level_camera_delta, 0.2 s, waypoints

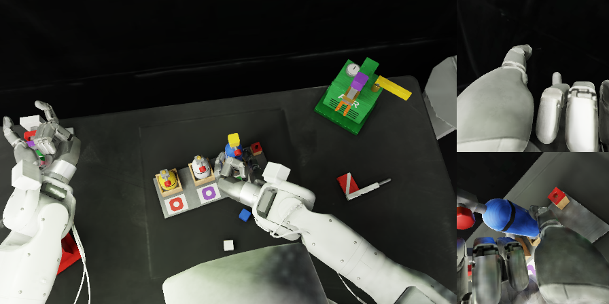R 15 949 326, -9 27 96, 100 0 10, 39, tips -55 -71 200, -52 -120 200, -27 -76 100, -7 -79 93, 14 -82 85. L -409 764 349, -53 -41 74, 66 34 67, 54, tips -52 64 198, -50 128 198, -26 77 98, -6 78 94, 16 80 88. Camera 1028, 0 94 33, 100 0 0

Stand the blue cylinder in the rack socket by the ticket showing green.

R501505500501501500461t500500500i500500500l500500500 L500500500500500500502t500500500i500500500m500500500
